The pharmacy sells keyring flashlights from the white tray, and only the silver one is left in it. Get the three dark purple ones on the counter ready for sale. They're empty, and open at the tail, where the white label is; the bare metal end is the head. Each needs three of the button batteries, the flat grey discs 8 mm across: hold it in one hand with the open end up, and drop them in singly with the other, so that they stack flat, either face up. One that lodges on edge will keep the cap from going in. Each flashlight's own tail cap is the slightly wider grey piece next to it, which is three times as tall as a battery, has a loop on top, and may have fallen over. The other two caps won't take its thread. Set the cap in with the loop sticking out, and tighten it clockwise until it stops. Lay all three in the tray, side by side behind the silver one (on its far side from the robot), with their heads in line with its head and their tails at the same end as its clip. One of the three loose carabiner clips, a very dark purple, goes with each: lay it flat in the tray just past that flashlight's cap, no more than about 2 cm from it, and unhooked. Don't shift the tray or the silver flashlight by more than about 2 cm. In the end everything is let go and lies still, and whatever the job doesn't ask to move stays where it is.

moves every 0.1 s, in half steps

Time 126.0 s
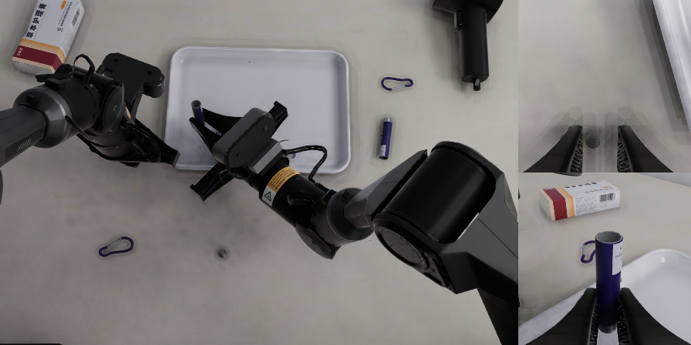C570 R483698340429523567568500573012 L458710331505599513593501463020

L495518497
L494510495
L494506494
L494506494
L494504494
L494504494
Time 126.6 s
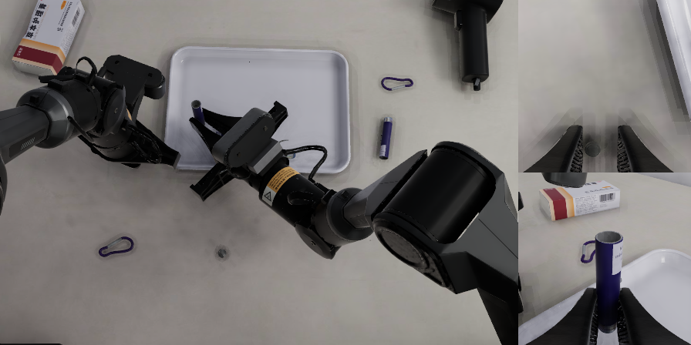C570 R483698340429523567568500573012 L458711331505599513593501463020

L494504494
L494504494
L494504495
L494504495
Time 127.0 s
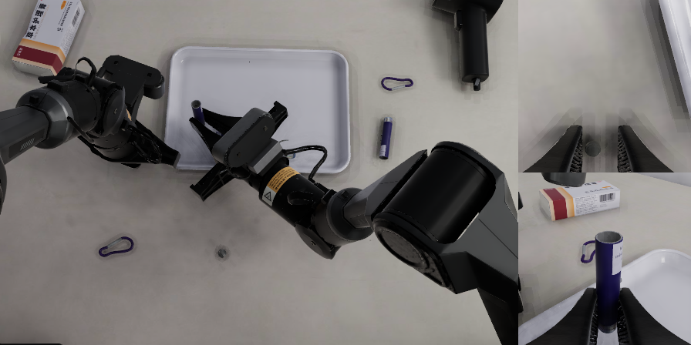C570 R482698340429523567568500573012 L458711331505599514593500464020

L494504495
L494504495
L496504495
L496504495
L496504495
L498504494
L496504495
L497504497
L497504497
L496504495
L499504496
L499502496
L497504497498500501495
L497504497498500501495
L499502496498500501491
L499502496498502501492
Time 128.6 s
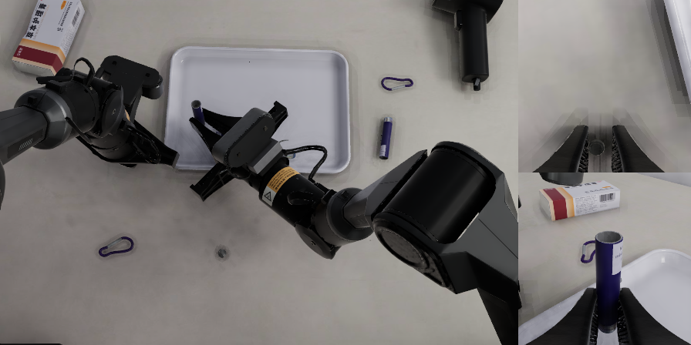C570 R482698340429523567568500573012 L458711331505599514593500464013

L499502496498502501494
L499502498498502501495
L499502498500500500495
L499502498500500500495
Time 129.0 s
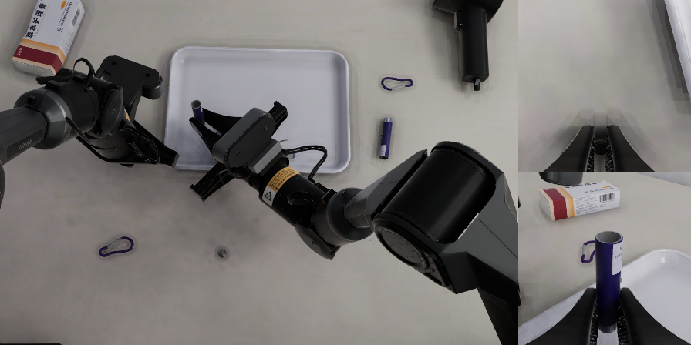C570 R482698340429523567568500573012 L458711331505599514593500464007

L500502500500500500495
L499502498500500500506
hold
L504480499
L511458501
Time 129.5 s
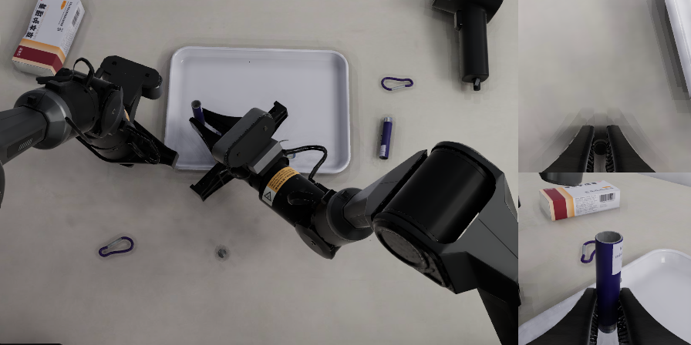C570 R482698340429523567568500573012 L458711331505599514593500464007

L529422506498518501500
L550388518502536499500
L573358534507554496500
L586348534510562493500
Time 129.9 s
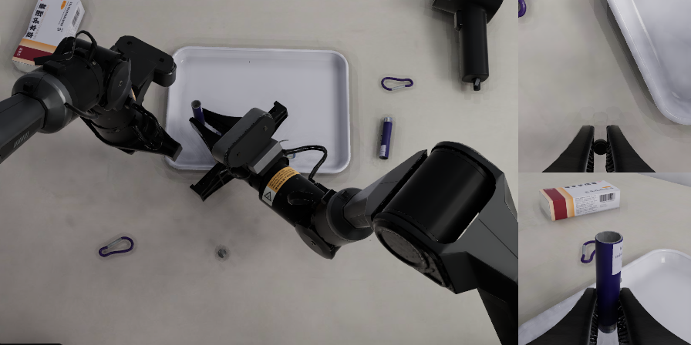C570 R482698340429523567568500573012 L461701331503600508587501452007

L596368531508554491500
L601392527508542491500
L598426524508524491500
L593454521506512494500
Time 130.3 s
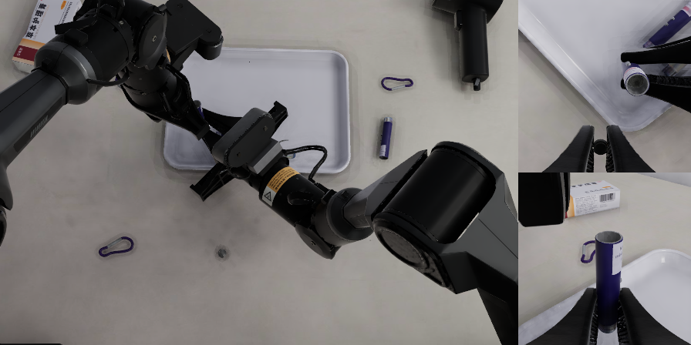C570 R482698340429523567568500573012 L473686336507599509572501431007

L565470513505504494500
L543474510505502494500
L525472507505500494500
L519472509506500494500
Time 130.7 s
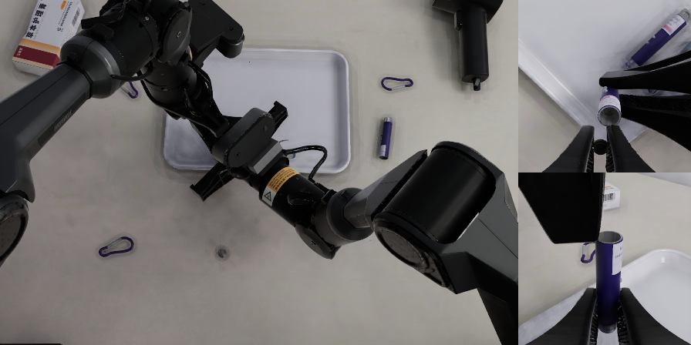C570 R482698340429523567568500573012 L479687337507600507571500430007

L519470509506500494500
L521470508506500494500
L518476505506500494500
L513482502505500494500
